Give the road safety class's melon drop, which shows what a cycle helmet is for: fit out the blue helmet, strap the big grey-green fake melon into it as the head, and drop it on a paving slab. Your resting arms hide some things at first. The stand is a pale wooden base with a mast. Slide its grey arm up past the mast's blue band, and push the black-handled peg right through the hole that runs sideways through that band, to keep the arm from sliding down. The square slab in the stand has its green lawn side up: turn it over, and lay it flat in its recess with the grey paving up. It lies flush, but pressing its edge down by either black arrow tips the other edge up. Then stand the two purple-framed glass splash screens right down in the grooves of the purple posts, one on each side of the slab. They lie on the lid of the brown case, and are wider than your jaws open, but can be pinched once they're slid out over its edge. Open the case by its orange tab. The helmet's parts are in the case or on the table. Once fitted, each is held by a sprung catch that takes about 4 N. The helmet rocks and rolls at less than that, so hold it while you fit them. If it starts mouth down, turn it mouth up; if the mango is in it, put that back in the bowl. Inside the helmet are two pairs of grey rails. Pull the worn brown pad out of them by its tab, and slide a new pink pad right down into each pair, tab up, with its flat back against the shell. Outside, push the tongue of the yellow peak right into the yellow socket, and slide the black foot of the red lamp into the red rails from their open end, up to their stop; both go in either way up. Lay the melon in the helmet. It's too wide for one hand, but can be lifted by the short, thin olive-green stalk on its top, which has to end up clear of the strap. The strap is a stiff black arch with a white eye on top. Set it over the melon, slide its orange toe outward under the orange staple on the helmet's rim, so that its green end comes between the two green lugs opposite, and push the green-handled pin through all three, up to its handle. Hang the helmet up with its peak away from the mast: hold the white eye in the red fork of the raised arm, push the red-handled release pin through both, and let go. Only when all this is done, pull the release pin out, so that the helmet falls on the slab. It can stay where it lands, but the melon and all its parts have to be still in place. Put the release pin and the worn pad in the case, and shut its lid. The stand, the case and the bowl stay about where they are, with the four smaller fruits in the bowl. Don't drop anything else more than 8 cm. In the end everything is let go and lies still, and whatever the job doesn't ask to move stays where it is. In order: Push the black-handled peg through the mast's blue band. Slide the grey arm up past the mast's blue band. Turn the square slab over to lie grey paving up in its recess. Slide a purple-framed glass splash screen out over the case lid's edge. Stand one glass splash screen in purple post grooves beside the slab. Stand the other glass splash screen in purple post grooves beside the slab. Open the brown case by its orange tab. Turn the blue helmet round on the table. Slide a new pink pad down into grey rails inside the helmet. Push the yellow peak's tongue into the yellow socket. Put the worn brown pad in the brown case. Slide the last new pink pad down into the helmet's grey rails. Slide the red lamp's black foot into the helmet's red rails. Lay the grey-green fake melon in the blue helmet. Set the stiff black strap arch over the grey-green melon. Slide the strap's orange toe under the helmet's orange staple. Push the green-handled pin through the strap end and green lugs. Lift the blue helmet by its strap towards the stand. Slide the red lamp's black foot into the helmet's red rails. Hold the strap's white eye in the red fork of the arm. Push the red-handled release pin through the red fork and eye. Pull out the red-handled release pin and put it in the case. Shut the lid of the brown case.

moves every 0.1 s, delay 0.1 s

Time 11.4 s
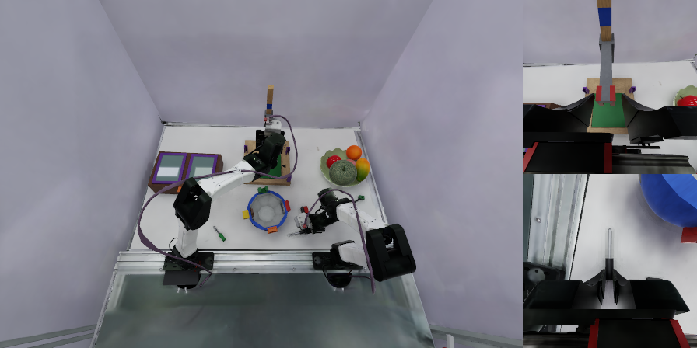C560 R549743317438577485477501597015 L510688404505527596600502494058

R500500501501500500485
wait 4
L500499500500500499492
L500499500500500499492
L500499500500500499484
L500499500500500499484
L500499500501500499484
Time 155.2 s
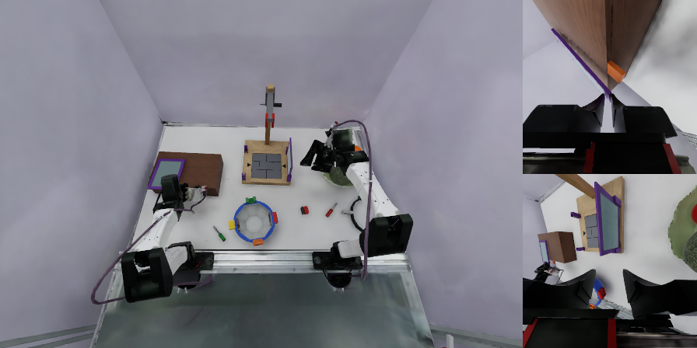C560 R547693377462573556586551492060 L395719362469568566497569427014

R463490510504504505500 L499439532513500501490
R463497511504504505500 L499432536515500502490
R476498512504504504500 L498436535518500503490
R473503513504504504500 L498428538520500503490
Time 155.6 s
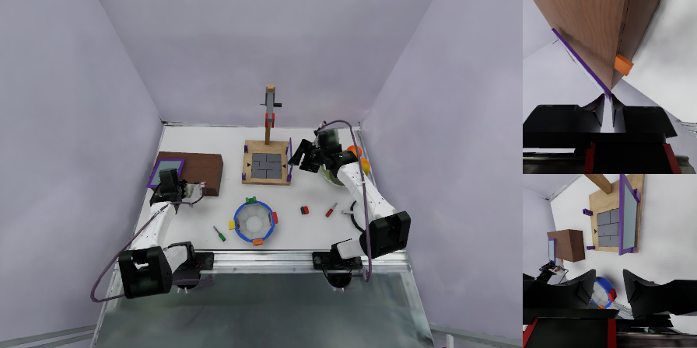C560 R535691377458571557583555494060 L396714362470574560499563422014

R483504511503504502500 L498435535521500504490
R479508509502503502500 L497431537521500504490
R487509507501503501500 L497436535522500504490
R481515507501503502500 L506433536523498499490
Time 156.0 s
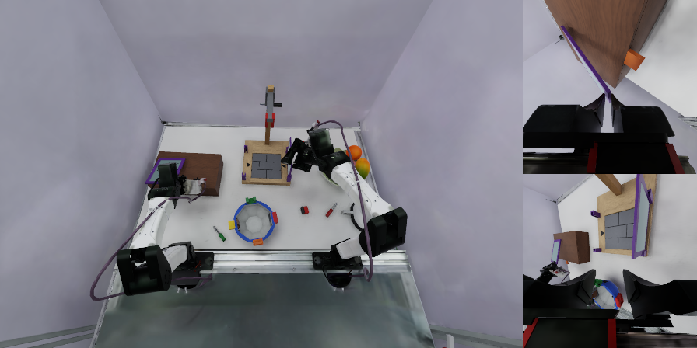C560 R528691378456568559582558495060 L396710364470575559499562421012

R486515507501503501500 L506437535524498499490
R477521506501503502500 L515434536525495495490
R473523507501502503500 L518434536526494492490
R479518507501503502500 L515438534525494493490
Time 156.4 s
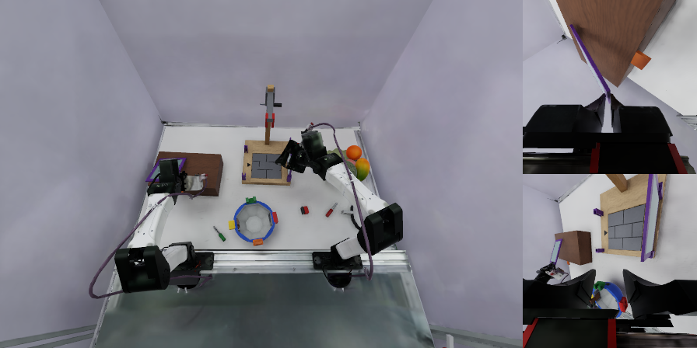C560 R521694379455567559581559495060 L399706365471576559503562422010

R475520508502502503500 L518436535526493491490
R472520509503503503500 L521437534526492489491
R477517508503503503500 L518439534526493491491
R474520507502503503500 L520438535527493490491
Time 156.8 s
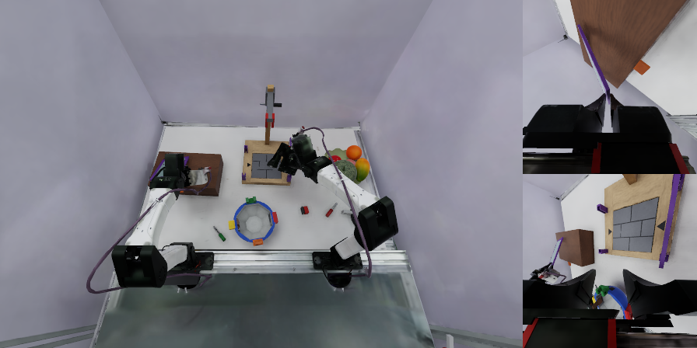C560 R511700379452566558579561496060 L406701367474577559514563424009

R486513508502503502500 L526438536528491486492
R492508508502504501500 L522440536527492488492
R498506506502503501500 L530438538528490484492
R501505505501503500500 L535440538529488480492
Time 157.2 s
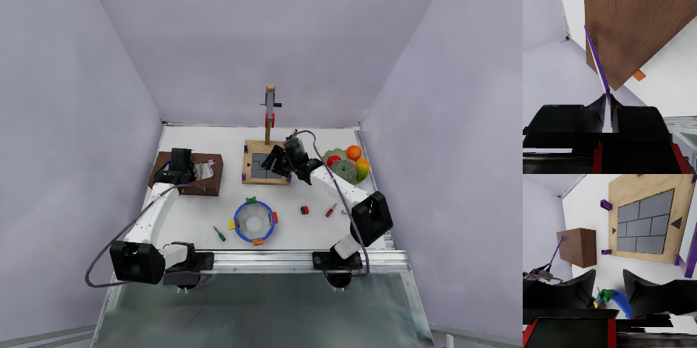C560 R508702380451564559578563496060 L412698368476577559525564427008

R501506504 L529442537528490483492
R502506503 L535443538529489480492
R502507503 L537446538529488478493
R501506502 L546447540530486474493
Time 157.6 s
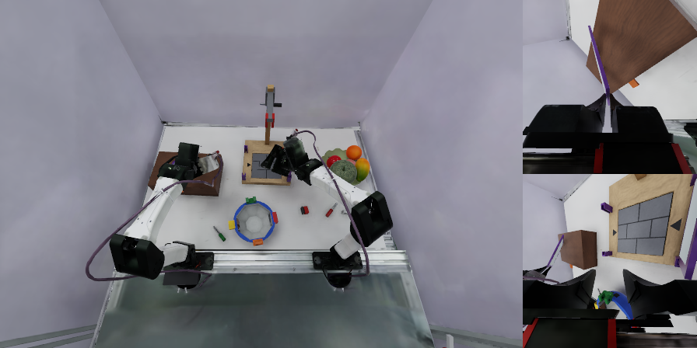C560 R508703380452564560578563496060 L420695370479577560540563433008

R501504501 L538449539529490478493
L540451539529489476493
L544452540529488474493
L540453539528491477493
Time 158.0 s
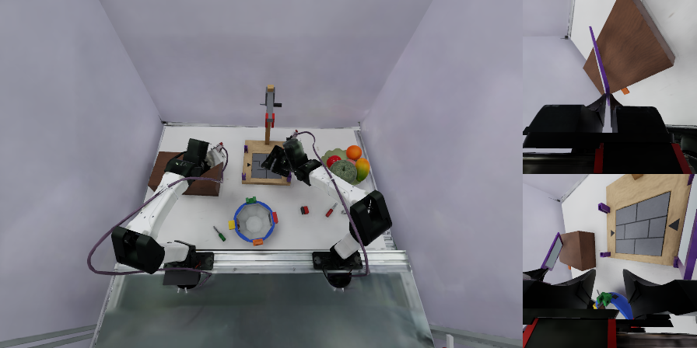C560 R508704381453564560578562495060 L427694371481576562553561441008

L547453540528491474493
L550454540529490471493
L546454540528492473493
L552455541528492471493
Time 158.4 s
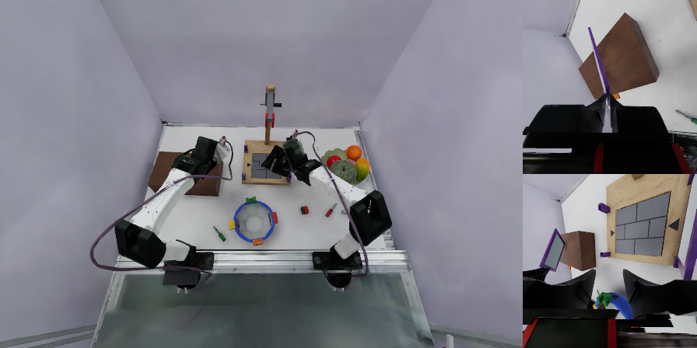C560 R508704381453564561578562495060 L435694373482575564565558451008

L543455540527495474493
L553455542528494470492
L547455540527496474492
L543454539526498476492
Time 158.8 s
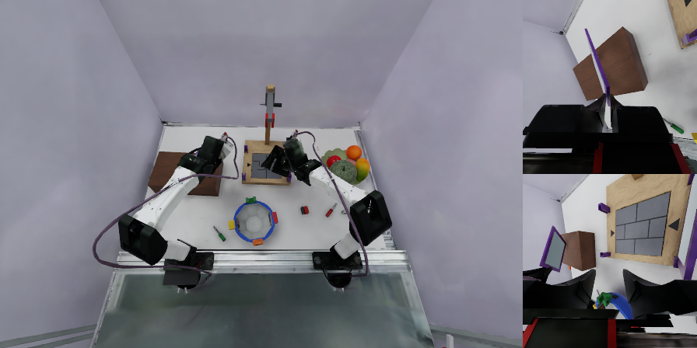C560 R508704381453564561578562495060 L441695374482573566574554460008

L549454541527497473492
L545453540527498474492
L543453539526499476492
L551453541527497472492
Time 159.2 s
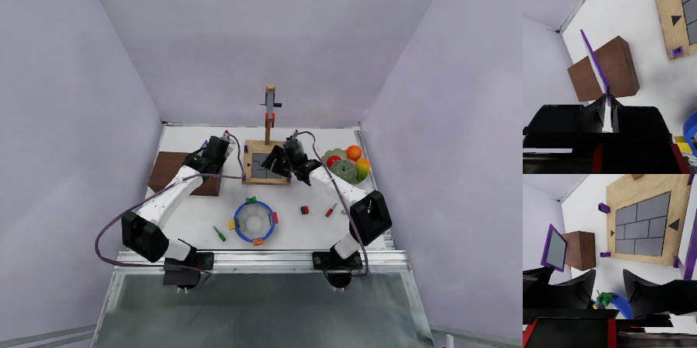C560 R508704381453564561578562495060 L445696375484573567580550465009

L547453540527498474492
L545452540526499476492
L538451538525501478492
L547453540526498473491
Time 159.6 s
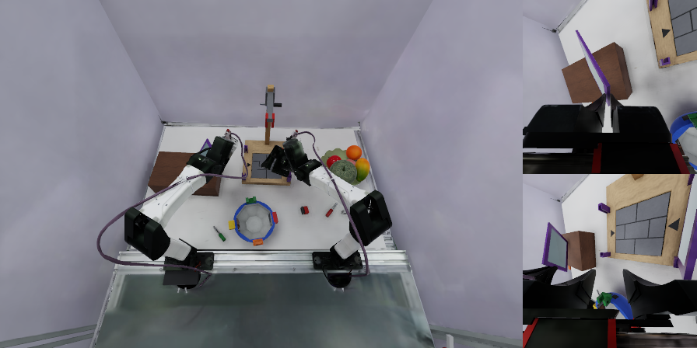C560 R508704381453564561578562495060 L449697376485572568584546470009

L546452540526499474491
L545452539526500475491
L540451537525501478491
L536449537525502479491
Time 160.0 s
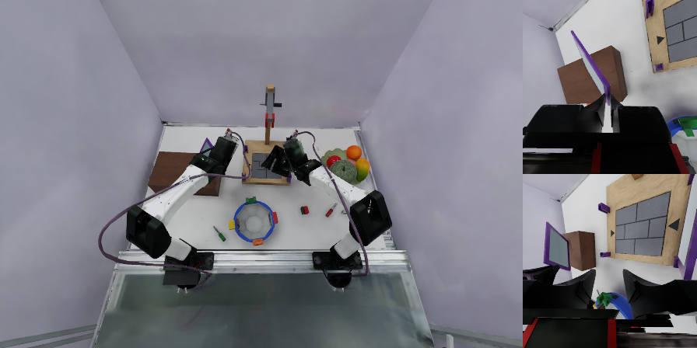C560 R508704381453564561578562495060 L452698377486571569587542474009

L548451539526499474491
L547452539526499475491
L544453538525500477491
L547458538525497474491
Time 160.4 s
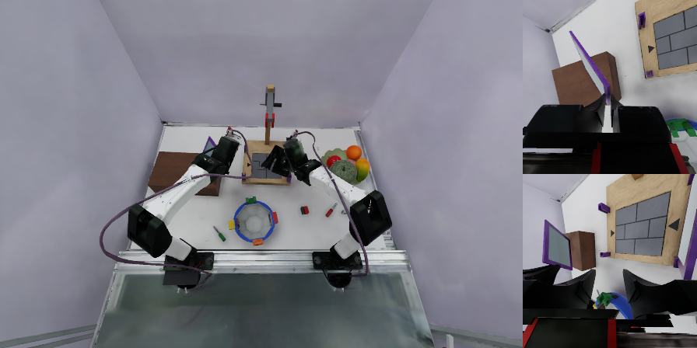C560 R508704381453564561578562495060 L457697378490569572590537477010

L551462539526494470491
L549462537525495472491
L544462535523496475491
L541464533523495475491
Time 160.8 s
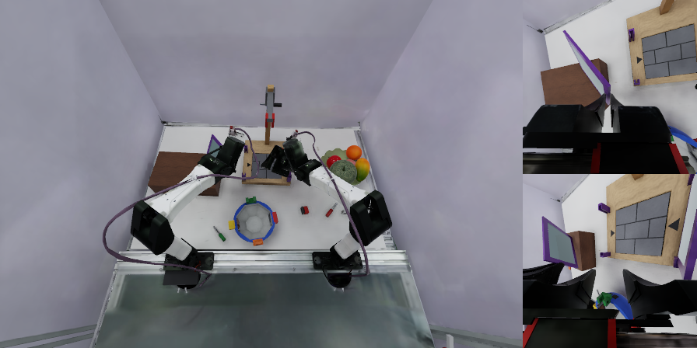C560 R508704381453564561578562495060 L464698381494566575595528483010

L541466533522494475491
L544467533523494474491
L543468532522495475491
L536466530521496478491
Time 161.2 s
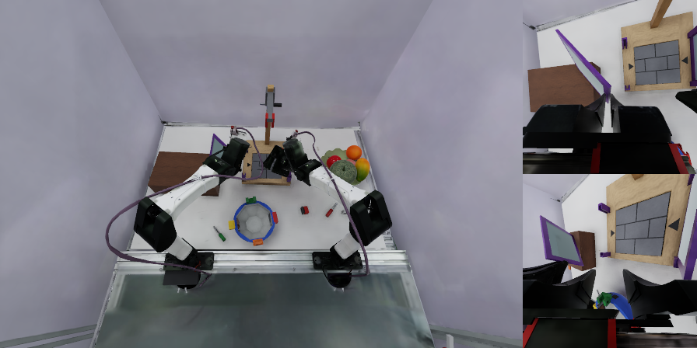C560 R508704381453564561578562495060 L470699383496563577597520489010

L531468528520497480491
L527469527519497482491
L526470526519498483491
L524469526519498484491
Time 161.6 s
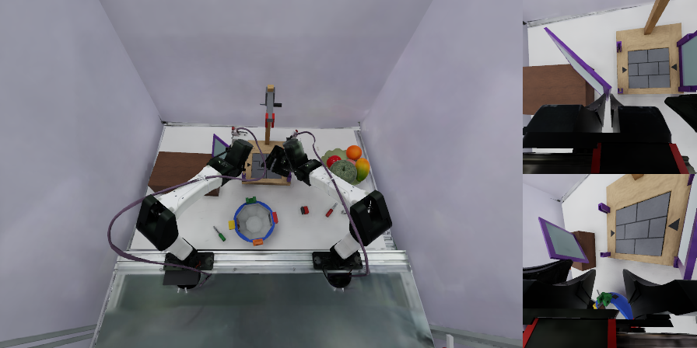C560 R508704381453564561578562495060 L474701384498562579599513493010

L522469526518499485491
L520470526518499486491
L518470526518499487500
L516470525518499489500
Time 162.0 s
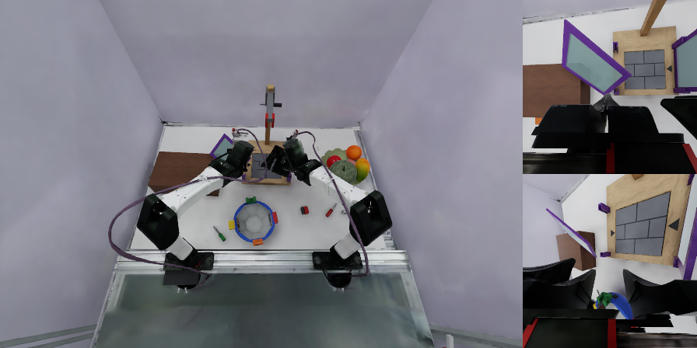C560 R508704381453564561578562495060 L476703384500561579599509493000

L515468524517499489500
L500500500500500500500
L500500500
hold
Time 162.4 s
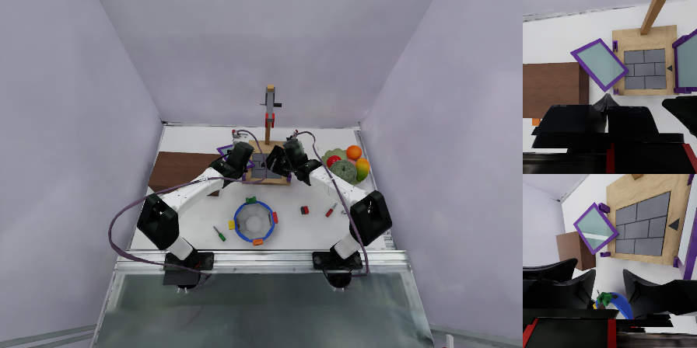C560 R508704381453564560578562495060 L475706381498565576599512492000

L506489510506500497500
L510480517511499494500
L511476520513499493500
L512476520513499492500
